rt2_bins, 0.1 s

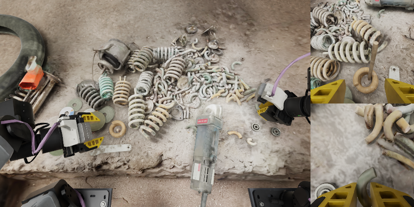R 281 -291 52, 33 32 -89, 86 -49 15, 14. L 186 237 124, 37 -79 -50, -93 -26 -27, 44. Camera 40 77 582, 45 0 -89, 0 -100 0

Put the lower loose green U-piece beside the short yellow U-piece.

0 118 134 128 130 125 128 255 128 128 128 128 128 128 134
